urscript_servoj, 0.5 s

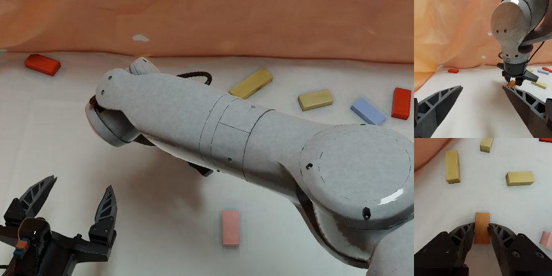R joints -15 -99 -15 -51 161 -34 -83, 479 26 16, 22 -36 -91, -85 -52 0, 27. L joints 137 -78 -93 -136 -10 13 -4, 354 193 125, 95 -16 -28, -16 -99 2, 79. Camera 94 0 793, 46 2 -89, 5 -100 0
servoj([-0.2554, -1.7197, -0.2659, -0.8939, 2.8030, -0.5928, -1.4521]) # right
rq_move(168) # right
servoj([2.3948, -1.3649, -1.6297, -2.3732, -0.1767, 0.2340, -0.0644]) # left
rq_move(0) # left

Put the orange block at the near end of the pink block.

servoj([-0.1398, -1.5179, -0.3067, -1.4607, 2.7497, -0.6710, -1.4875]) # right
rq_move(255) # right
